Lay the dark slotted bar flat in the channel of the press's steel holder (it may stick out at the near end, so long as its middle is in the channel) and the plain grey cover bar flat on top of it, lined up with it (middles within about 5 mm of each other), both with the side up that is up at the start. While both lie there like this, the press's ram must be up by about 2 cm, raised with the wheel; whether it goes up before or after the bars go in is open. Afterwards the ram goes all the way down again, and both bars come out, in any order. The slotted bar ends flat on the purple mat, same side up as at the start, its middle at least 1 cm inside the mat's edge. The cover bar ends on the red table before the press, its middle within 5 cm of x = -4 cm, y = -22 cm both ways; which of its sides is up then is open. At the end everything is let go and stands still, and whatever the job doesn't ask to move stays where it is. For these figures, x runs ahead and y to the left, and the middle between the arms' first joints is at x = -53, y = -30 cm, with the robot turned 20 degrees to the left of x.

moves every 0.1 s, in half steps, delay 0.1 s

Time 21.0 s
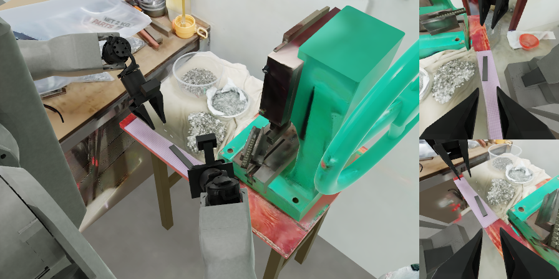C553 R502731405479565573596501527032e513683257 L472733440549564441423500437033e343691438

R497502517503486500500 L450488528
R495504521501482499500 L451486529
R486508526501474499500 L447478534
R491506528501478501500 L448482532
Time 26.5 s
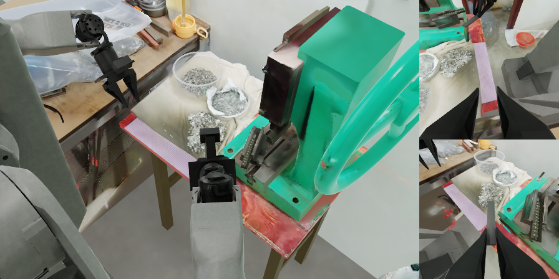C553 R506725404496564576600498506016e505687254 L456726450548565441422500437033e329682441

R519468471501536504490
R533472494503534506490
R538476511504528504490e478524518
R531484518504518504490e501512521
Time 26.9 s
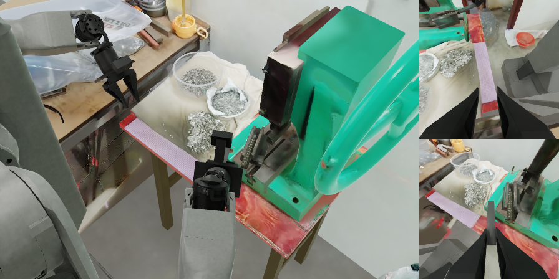C553 R513721399515565574598500481016e496690250 L456726450548565441422500437033e329682441

R535482522506512500490
R536484524504510499490
R529488522503510500490
R519488520503508503490e522498518
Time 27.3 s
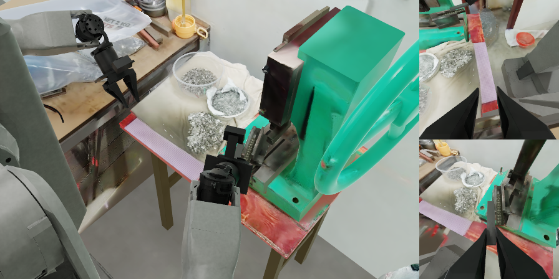C553 R520721402522565572596499471016e496693254 L456726450548565441422500437033e329682441

R516488518504506502490e532490511
R518486513
R517486506
R508490509503502500490
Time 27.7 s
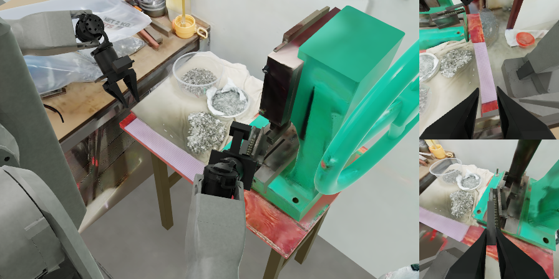C553 R523721404525565572595500468016e499693257 L456726450548565441422500437033e329682441

R508492512503504500490e522490506
R512492513e529488508
R509488513
R512486507
